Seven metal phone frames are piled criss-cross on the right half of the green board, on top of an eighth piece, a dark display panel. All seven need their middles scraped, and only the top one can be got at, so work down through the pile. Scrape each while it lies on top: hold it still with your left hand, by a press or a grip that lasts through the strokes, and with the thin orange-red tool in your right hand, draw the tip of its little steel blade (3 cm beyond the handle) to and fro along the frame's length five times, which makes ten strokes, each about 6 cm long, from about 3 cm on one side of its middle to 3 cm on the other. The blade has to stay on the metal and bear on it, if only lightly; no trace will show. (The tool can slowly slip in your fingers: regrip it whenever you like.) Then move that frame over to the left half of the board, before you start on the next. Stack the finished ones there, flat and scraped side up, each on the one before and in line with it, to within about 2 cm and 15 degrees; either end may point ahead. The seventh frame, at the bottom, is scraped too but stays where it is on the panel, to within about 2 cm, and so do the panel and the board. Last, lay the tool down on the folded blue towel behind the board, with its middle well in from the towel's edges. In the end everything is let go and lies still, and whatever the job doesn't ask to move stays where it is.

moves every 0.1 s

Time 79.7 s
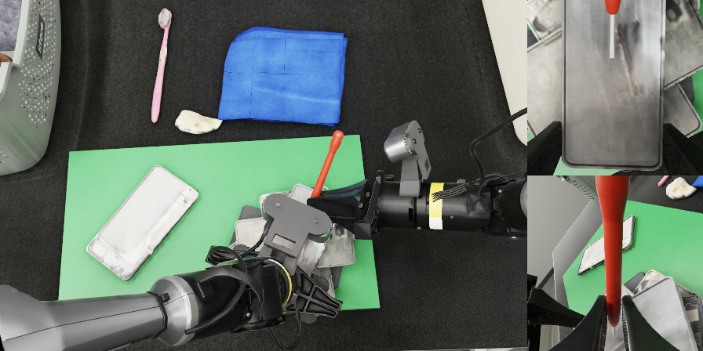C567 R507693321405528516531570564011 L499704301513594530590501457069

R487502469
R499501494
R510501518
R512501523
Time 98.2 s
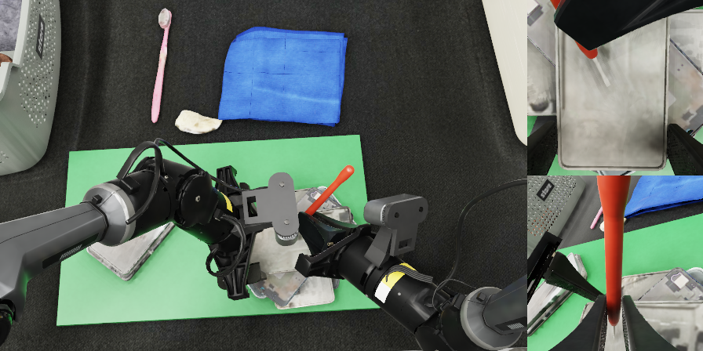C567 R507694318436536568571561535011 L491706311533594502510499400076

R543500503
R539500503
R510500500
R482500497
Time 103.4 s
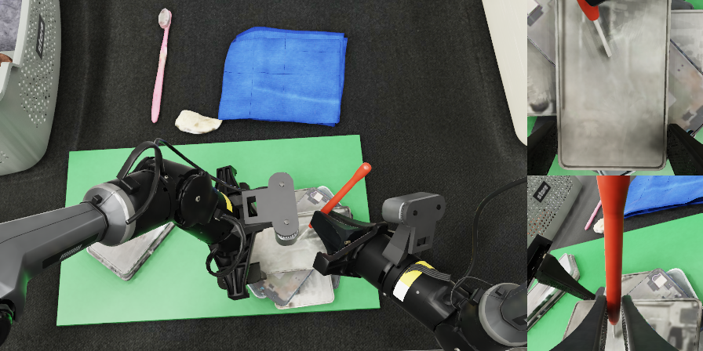C567 R511695319436536568571561535010 L491706311533594503510499400076

R517500502
R516500502
R516500501
R516500501
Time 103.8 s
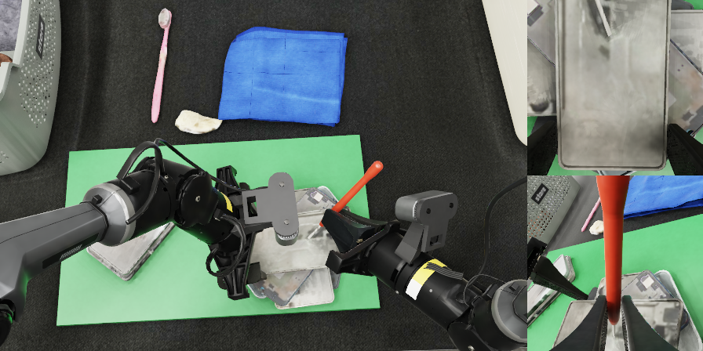C567 R515695319436536568571561535010 L491706311533594503510499400076

R515500501
R512500501
R509500501
R507500500
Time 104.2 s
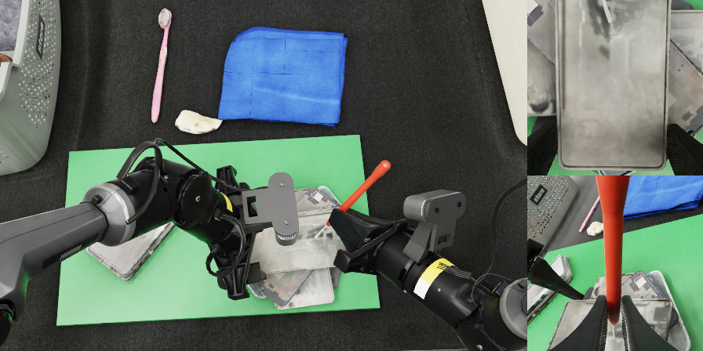C567 R516695319436536568571561535010 L491706311533594503510499400076

R506500500
R506500500
R505500501
R503500501
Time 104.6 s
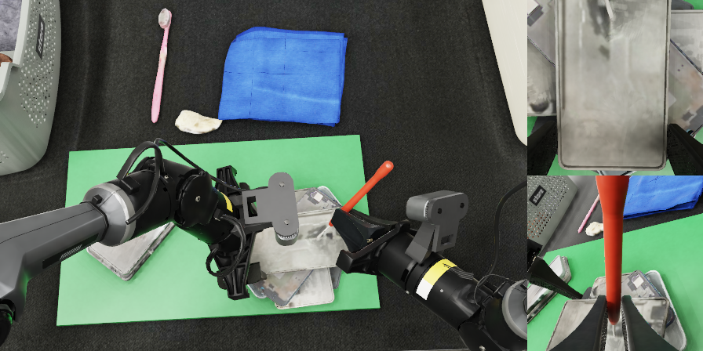C567 R517695319436536568571561535010 L491706311533594503510499400076

R503500501
R503500501
R505490501
R506481501
R510474502 L496491500
R512470504503500502490 L491482500
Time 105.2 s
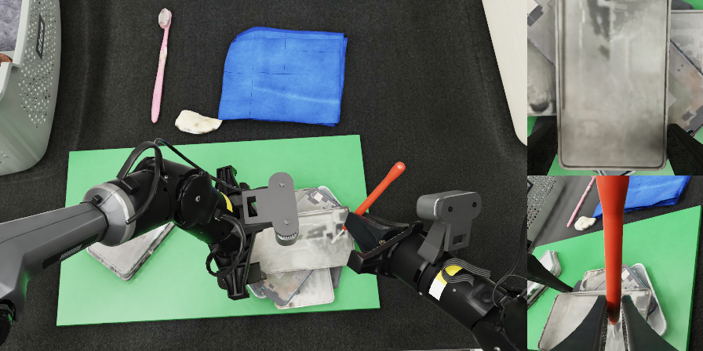C567 R522694318439543567575558531010 L491706311533594502509499400076

R510471506504499504490 L481482501500493500490
R506471506506499506490 L472485503501485500490
R501477505505499506490 L465491504501478500490
R496479505505499506490 L464494506502476500490
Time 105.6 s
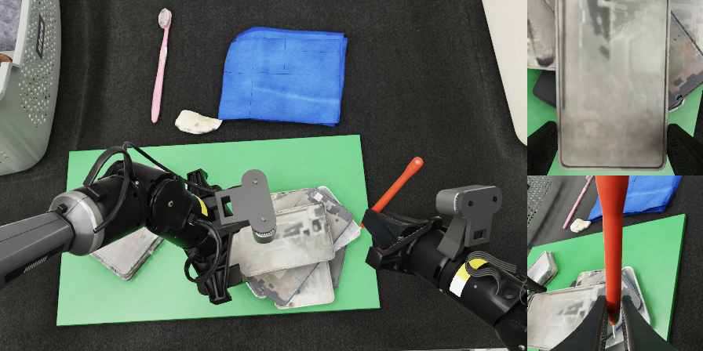C567 R526692318440544566576557531010 L483703309531595504523497403076

R493479506505500507491 L465495508503475499490
R492478507506500507491 L466495509503475499490
R492478507506500508490 L466495509503475499490
R492478507506500508491 L465495508503476499490
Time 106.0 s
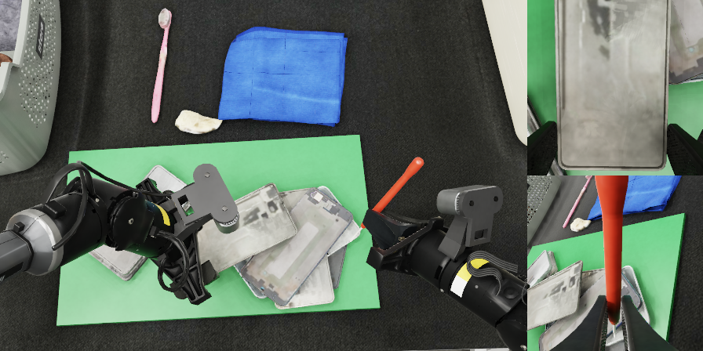C567 R526691318439544566576558531010 L471703309527595512547498412076

R493480507506500507491 L465495508503476499490
R494484506505500505491 L465495508503476499490
R495489504503500503491 L465495508504475499490
R497494503 L465495508504475499490
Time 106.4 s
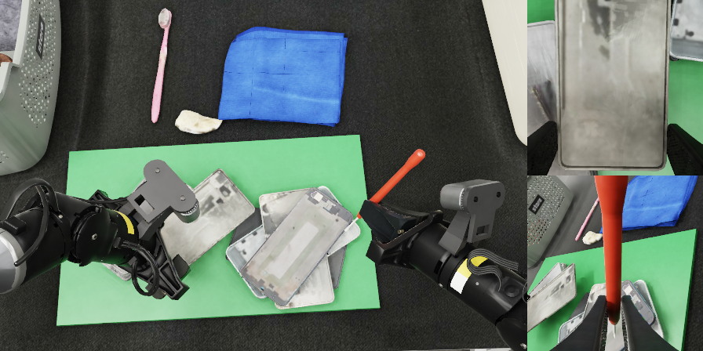C567 R525687319438538568573560533010 L460702310522596519569498427076

R499498501 L465496507504481499490
L468496507503488499490
L473496507503493498490
L479496506504495498490
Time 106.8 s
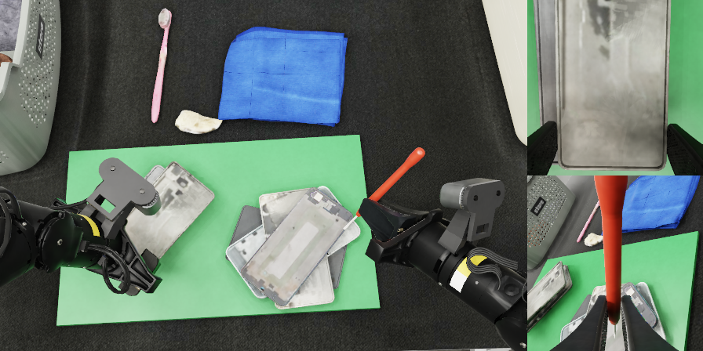C567 R525687319437538568573560533010 L450703310519596522578499438076

L485496505504496498490
L489500505503497499490
L492502506503499499490
L494503506503499499490
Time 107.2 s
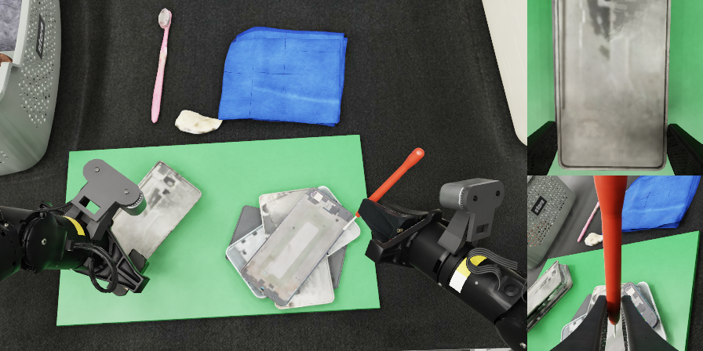C567 R525687319437538568573560534010 L447703311520595524579499439076

L494505505503499499490
L494507504
L493508503
L494506503
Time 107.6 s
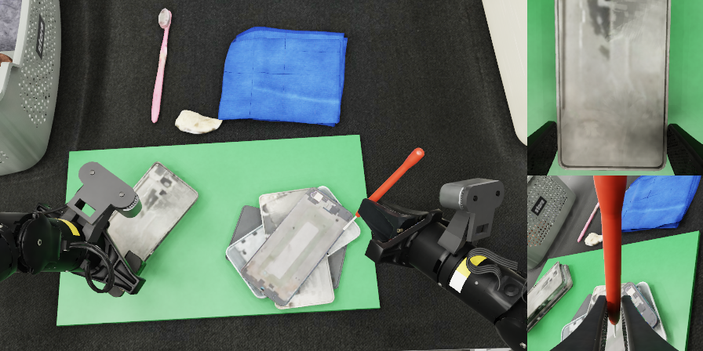C567 R525687319437537568573560534010 L445705311520595524579499439076

L496504504
L497502504
L497501504
L497500503
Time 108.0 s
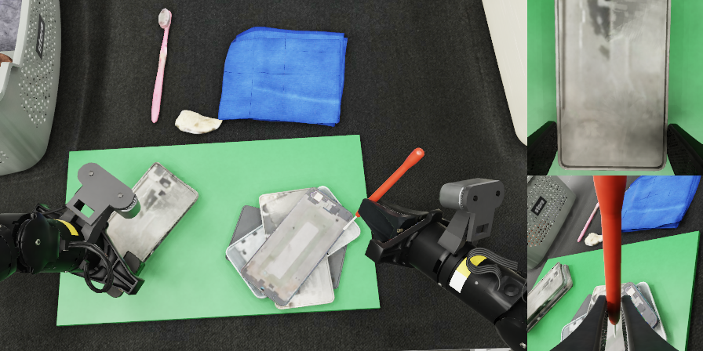C567 R525687319437537568573560534010 L445705311520595525579499439076

L498500503
L498501503
L499500502
hold
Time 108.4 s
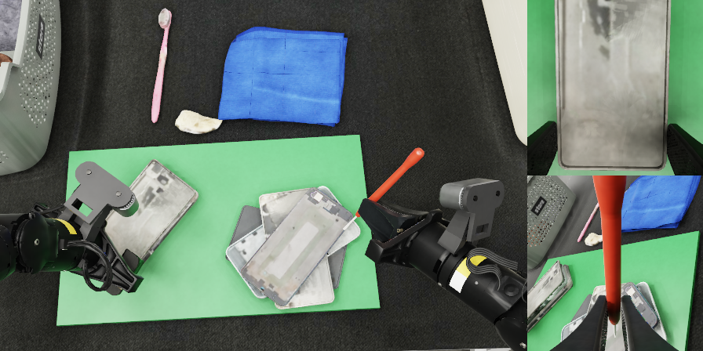C567 R525687319437537568573560534010 L444705312520594526580499440076

hold
hold
R499501502500497500491 L500500500500500500514
R497501503500495501491 L500500500500500500513
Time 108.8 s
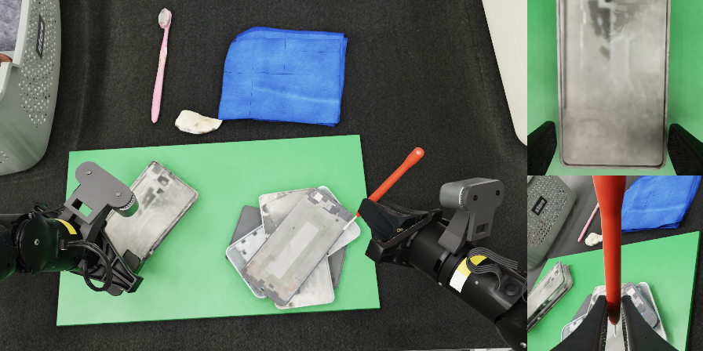C567 R525687319437537568572560534010 L444705312520594526580499440078

R495503506500492501491 L500498500500500500509
R492505507500489502491 L500496500
R491505508500488502491 L503486499
R490504508500487503491 L506475498
